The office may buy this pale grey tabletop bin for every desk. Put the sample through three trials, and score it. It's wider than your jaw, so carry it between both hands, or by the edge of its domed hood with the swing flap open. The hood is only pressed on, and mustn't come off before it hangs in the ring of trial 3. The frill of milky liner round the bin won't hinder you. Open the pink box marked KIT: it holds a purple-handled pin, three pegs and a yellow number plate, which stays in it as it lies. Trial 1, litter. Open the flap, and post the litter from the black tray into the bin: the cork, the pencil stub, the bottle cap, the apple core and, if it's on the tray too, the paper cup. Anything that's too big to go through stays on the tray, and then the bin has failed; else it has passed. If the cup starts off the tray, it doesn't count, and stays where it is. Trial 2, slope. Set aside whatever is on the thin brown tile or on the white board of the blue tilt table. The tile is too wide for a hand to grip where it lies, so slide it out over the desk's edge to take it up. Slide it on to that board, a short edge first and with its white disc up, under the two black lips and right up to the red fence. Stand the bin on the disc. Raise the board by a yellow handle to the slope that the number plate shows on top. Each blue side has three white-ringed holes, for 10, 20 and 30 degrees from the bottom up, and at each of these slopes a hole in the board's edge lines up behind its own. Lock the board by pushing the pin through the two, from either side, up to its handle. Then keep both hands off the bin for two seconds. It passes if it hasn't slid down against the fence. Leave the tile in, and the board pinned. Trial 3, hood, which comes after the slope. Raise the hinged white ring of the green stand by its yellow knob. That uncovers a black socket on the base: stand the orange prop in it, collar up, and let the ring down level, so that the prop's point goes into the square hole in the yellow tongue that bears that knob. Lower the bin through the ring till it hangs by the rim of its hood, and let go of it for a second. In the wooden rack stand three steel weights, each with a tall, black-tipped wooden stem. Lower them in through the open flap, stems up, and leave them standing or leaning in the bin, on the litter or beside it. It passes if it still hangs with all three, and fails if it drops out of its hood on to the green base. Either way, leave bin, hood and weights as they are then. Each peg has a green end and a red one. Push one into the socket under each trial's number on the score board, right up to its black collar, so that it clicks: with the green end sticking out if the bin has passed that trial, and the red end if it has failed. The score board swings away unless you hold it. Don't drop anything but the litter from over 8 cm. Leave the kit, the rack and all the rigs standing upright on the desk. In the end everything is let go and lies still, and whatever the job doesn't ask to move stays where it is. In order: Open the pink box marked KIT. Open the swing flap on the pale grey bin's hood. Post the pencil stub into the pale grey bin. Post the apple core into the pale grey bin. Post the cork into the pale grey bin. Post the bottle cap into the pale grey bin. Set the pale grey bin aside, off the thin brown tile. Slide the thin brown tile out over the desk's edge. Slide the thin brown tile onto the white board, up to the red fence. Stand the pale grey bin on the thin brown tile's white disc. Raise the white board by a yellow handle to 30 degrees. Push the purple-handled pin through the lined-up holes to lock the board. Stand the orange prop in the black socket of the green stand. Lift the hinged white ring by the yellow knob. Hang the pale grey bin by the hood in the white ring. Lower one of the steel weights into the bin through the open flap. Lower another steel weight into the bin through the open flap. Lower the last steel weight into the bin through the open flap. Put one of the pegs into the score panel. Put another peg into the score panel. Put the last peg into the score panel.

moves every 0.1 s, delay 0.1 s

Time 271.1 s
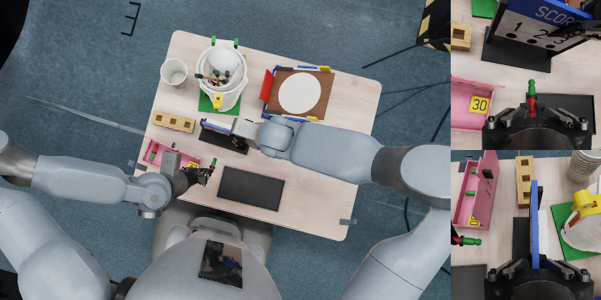C587 R502756276464593512530500595008e586620244 L489757247544588516589459479011e377650254

L526513520508498496490
L515509512505499498490
L512509510505499499490
L514510511506499498490
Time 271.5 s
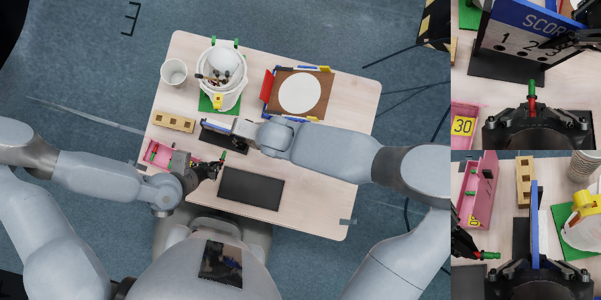C587 R502756276464593512530500595008e586620244 L498762253547584526588458477011e385658258

L513511509506499498490e512518501
L509510508505499499490e508516499
L508507505503500499490
L507505505503500499490
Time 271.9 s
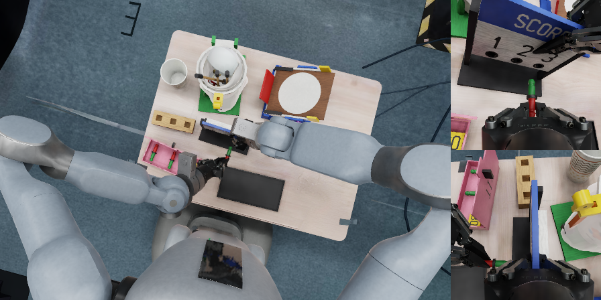C587 R502756276464593512530500595008e586620244 L502765256549581532587458474011e389663259

L506504505503500499490
L506504502
L504505503502499500490
L505504503503499499490
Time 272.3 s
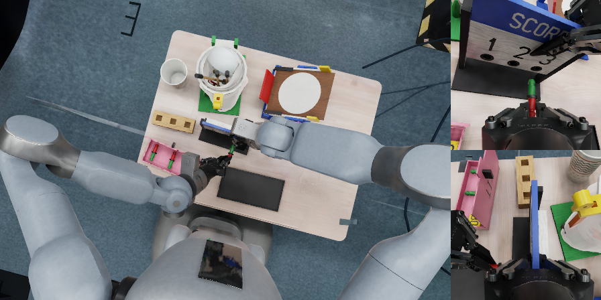C587 R502756276464593512530500595008e586620244 L504767258550579535586458473011e391665259

L505504502
L503504501
L502501501e498505495
Le496504495
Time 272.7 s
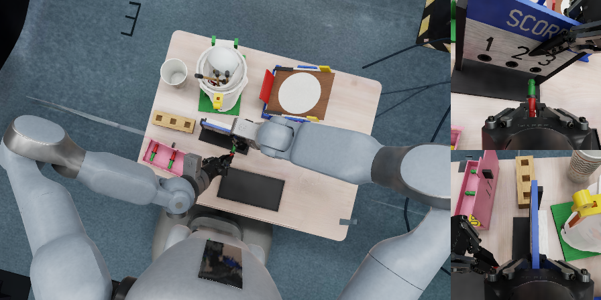C587 R502756276464593512530500595008e586620244 L505768258550578537586458473011e392667259

hold
hold
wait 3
L502500503
L503499505501500500490
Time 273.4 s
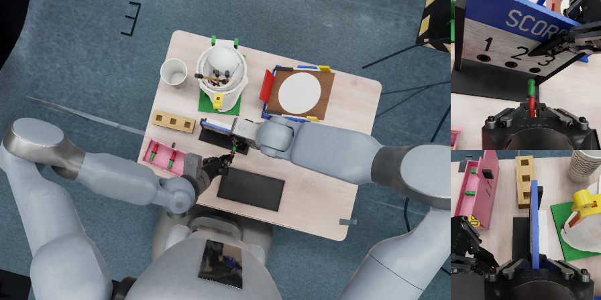C587 R502756276464593512530500595008e586620244 L506768259550578537586457473011e392668258

L504499506
L504499506
L504498506
L504499506501500499490e499504497
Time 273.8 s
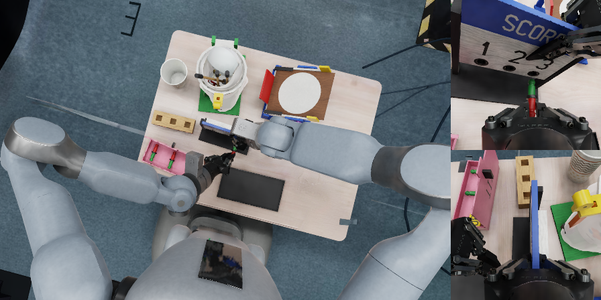C587 R502756276464593512530500595008e586620244 L507767260550578537586458472011e392669259

L503499504e498504496
hold
hold
hold
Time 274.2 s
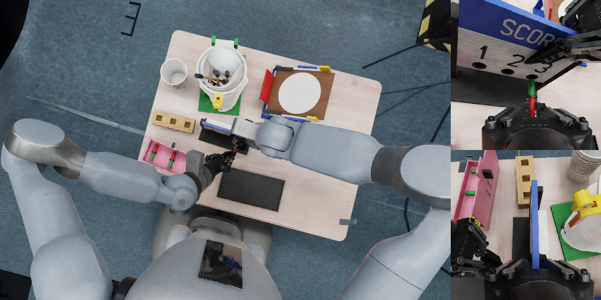C587 R502756276464593512530500595008e586620244 L508767261551577538586457472011e392669258

hold
L502500504
L503499507
L503499509
L504499508
L503500505
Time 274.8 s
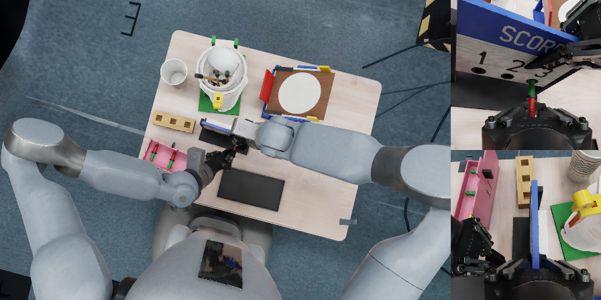C587 R502756276464593512530500595008e586620244 L509767264551577538586457472011e392669258

L502500506
L502500506
L501500505
L501500505
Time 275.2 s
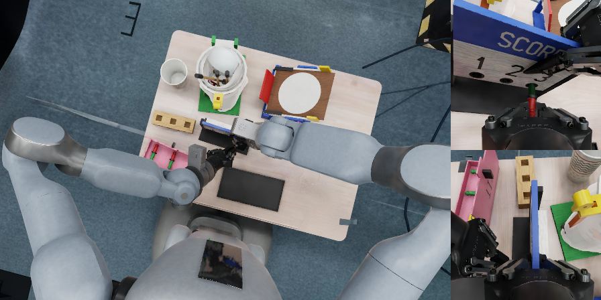C587 R502756276464593512530500595008e586620244 L509767265551577538586457472011e393669259

L502500507
L502500506
L501500504
R499501498 L500500502
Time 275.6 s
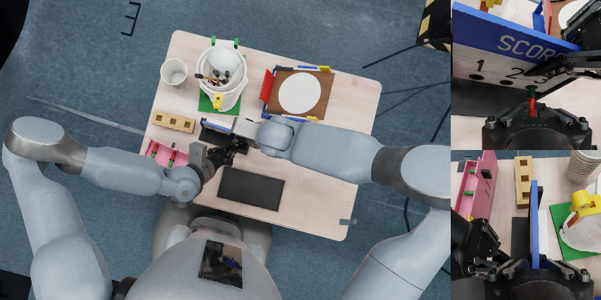C587 R502756277464593512530499595008e586620244 L510767267551577538586457472011e393668259

R499501498 L500500502
R499501498 L500500502
R499501498 L500500502
R499501498 L501500502
R499501498
R499501497
R499502497
R499502497
R498501497
R498501497
R499502497
R499502497 L500500498500498500490
R498502497 L500500496
R498502496 L500500496
R498502497 L500500497
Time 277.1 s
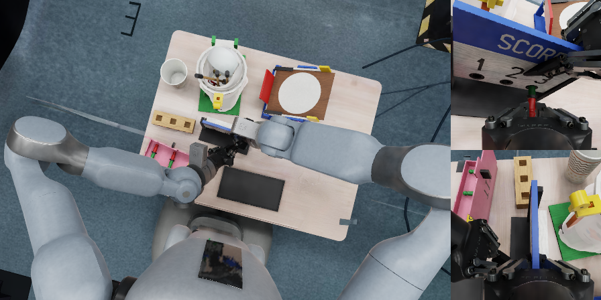C587 R502756277464593512530499595008e586620244 L510767267550577539586457473011e394669259

R498501497 L500499498
R499501497 L500499499
R498502496 L500499501
R498502496 L500500502500499500490
R498502495498500500493 L501500503
R498502495 L501500504
R497502494e503506499 L502500504
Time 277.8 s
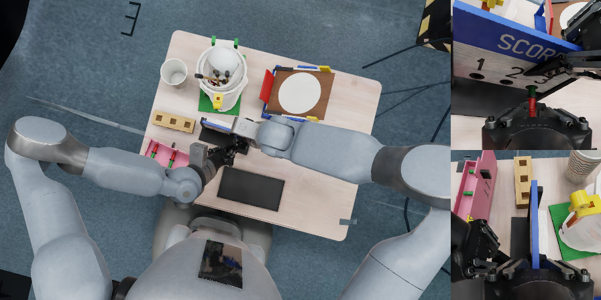C587 R502756277464593512530499595008e587621244 L510767267550577539587457474011e394669259

R497502493e504506498 L502500504
R497502492 L502500504
R497503491 L502499504
R496503490497499501493 L501499504
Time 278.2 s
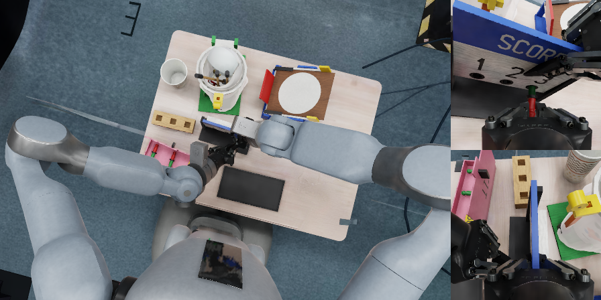C587 R503756278465593513530498595008e587621243 L510767268550577539587457474011e394669259

R496503489497499501493 L501499505
R496503488497499501493 L501499505
R495503487497499501493 L502499506
R495503488497499501493 L502499506
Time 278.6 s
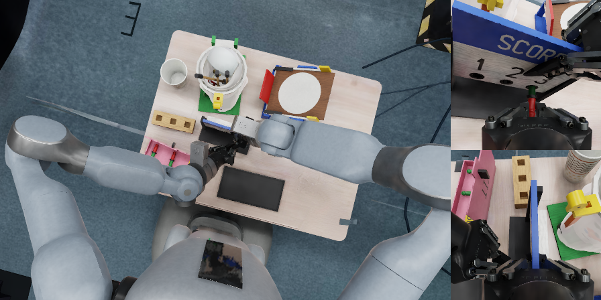C587 R503756278465593512530499595008e587621243 L510767268550578539587458474011e394669260

R495503488497499501493 L501499506
R496503490498499501493 L501500503
R497502492 L501500501
R498502494499499500493 L501501500
R498502494
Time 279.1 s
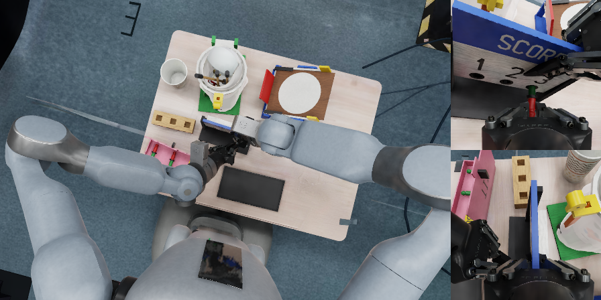C587 R503756278465593512530499595008e587621243 L510767268550578539587457474011e394669260

R497502493
R497502493
R497502493
R497502493
R497502493
R497502493
R497502493
R497502493
R497502493
R497502493
R497502493
R497502493
R497502493
R497502493 L500500498
R497502493 L499500496500499500490
R497502493 L500500497
R498502493 L500500498
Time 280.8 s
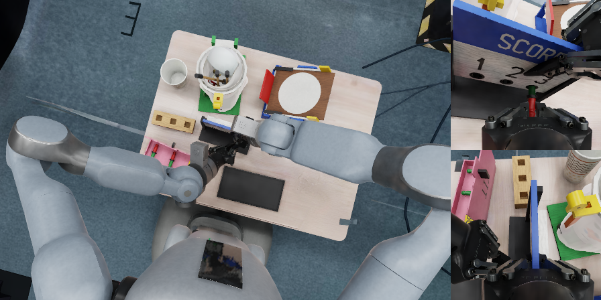C587 R503756278465593512530499595008e587621243 L510767268549577540587457475011e394669259

R498502494 L501498499
R498502494 L501497500
R498502494 L500498502
R498502495 L498500503
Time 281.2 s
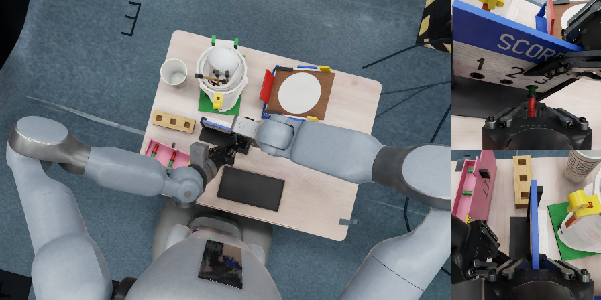C587 R503756277465593512530499595008e587621243 L510767268549578540587458475011e394669259

R498502495 L500501503
R498502495 L500503504
R498502495 L502502504
R498502493 L503502503
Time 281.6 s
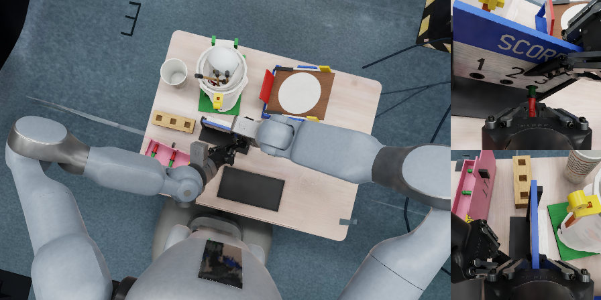C587 R503756278465593513530498595008e587621243 L510767268550577540587457475011e394669259

R497502492 L503501502
R497502491 L503499501
R497502490 L502498501
R496502490 L501497502
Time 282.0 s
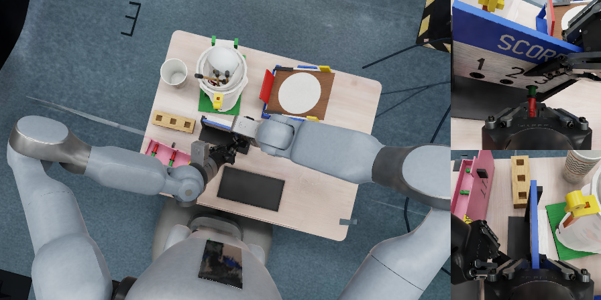C587 R503756278465593513530498595008e587621243 L510767269549577540587458475011e395669260

R496502490497500501493 L500498502
R496502490497500501493 L499499503
R497502490 L500500504
R497503490 L501500504
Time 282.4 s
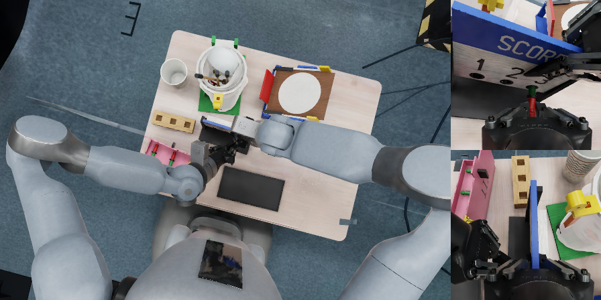C587 R503756278465593513530498595008e587621243 L510767268549578539587458475011e394669260

R496502490 L502500504
R496502490 L502501505
R496503490 L503500505502499500490e500504498
R496503489497499501492 L503499504e500504498
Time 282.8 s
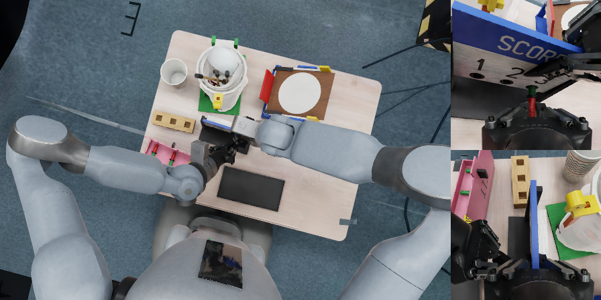C587 R503756278465593514530498595008e587621243 L510767269549578540587458475011e394669260

R496503488497499501492 L502498504
R495503488497499501492 L502498504
R495503487497499501492 L501498504
R495503487497499501492 L501498505
R495503487497499501492 L501499505
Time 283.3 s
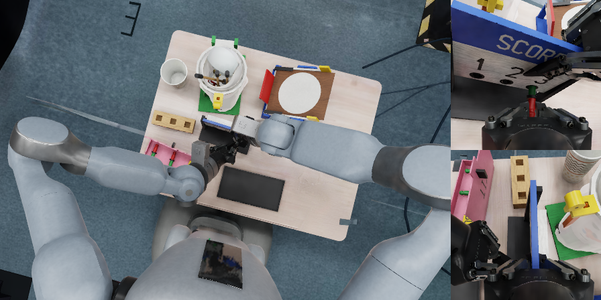C587 R503756279465593513530498595008e587621243 L510767269549578540587458475011e394670259

R495503487497499502492 L501499505
R495503486497499502492 L501499506
R495503486497499501492 L502499506
R495503486496499501492 L502499506
R495503486496499501492 L502498506
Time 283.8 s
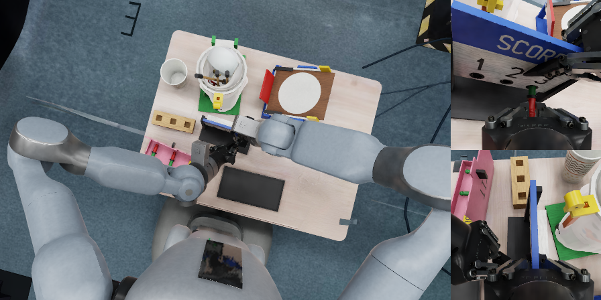C587 R503756279465593513531498595008e587621243 L510767269549578540587458475011e394670259

R495503486497499501492 L502498506
R495503486497499501492 L502499506
R496503488 L501499505
R496502490498499500492 L501500503
R497502493 L501500501500500499490
R497502492
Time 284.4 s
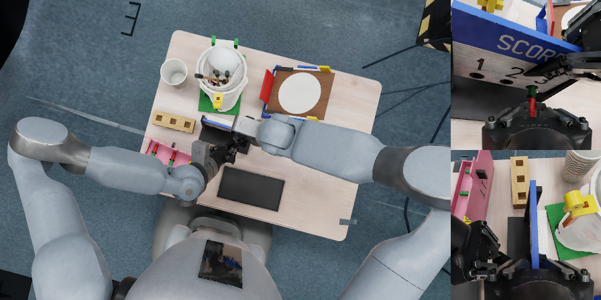C587 R503756279465593513530498595008e587621243 L511767269549577540587458475011e394670259

R497502492
R497502492 L501500502
R497502492 L501500502
R497502492 L501500502
R497502492 L501500502
R497502492 L501500502
R497502492 L501500502
R497502492 L501500502
R497502492 L501500502
R497502492 L501500502
R497502492 L501500502
R497502492 L501500502
R497502492 L501500502
R497502492 L500500499500499500490
R497502492 L499499497500497500490
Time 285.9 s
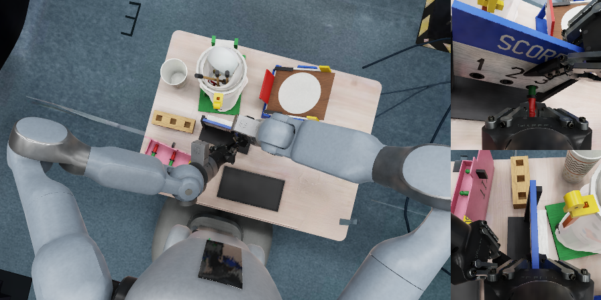C587 R503756279465593513530498595008e587621243 L511767269549577540587457475011e394670259

R497502492 L500499497
R497502493
R498502495 L501497501
R498502495 L501496502
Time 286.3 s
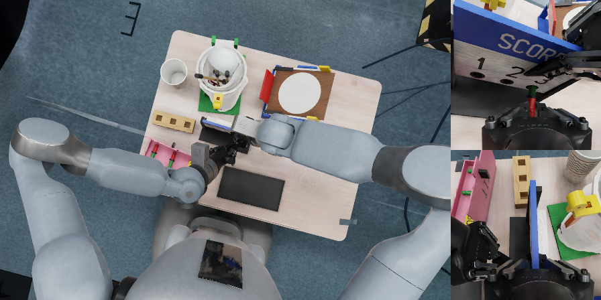C587 R503756278465593512530499595008e587621243 L510767268548578541588458477011e395671259

R498501495 L500497503
R498501495 L499498505
R498502494 L500500505
R498502494 L501501505
